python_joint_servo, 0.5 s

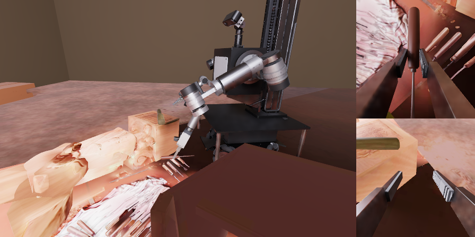R joints 65 -70 -69 -138 28 65 2, 317 -399 294, 79 0 -62, 0 -100 0, 50. L joints -152 -86 13 94 -33 -83 99, 360 145 148, 45 1 -89, -31 -94 -16, 19. Camera 436 1045 702, -10 -93 -34, -99 10 0
right.servo_j([1.135, -1.215, -1.199, -2.409, 0.492, 1.126, 0.036])
right.gripper.move(0.050)
left.servo_j([-2.645, -1.502, 0.232, 1.649, -0.582, -1.454, 1.724])
left.gripper.move(0.019)

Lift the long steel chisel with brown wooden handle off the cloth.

right.gripper.move(0.049)
left.servo_j([-2.683, -1.511, 0.085, 1.803, -0.635, -1.466, 2.205])
left.gripper.move(0.000)
